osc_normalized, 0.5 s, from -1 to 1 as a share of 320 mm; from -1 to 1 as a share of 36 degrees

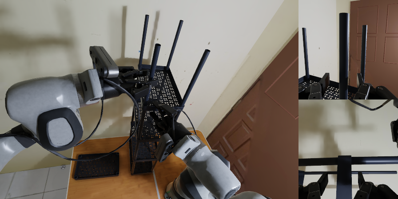R 186 -210 767, 95 30 0, 0 0 100, 59. L 202 -173 909, 18 -98 0, -98 -18 0, 54. Camera -152 2 1174, 65 -35 -67, -32 -93 17

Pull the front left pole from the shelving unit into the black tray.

[0.011, 0.002, 0.001, 0.000, -0.003, -0.002, 1.00, 0.003, -0.011, 0.000, 0.004, -0.001, -0.002, 1.00]
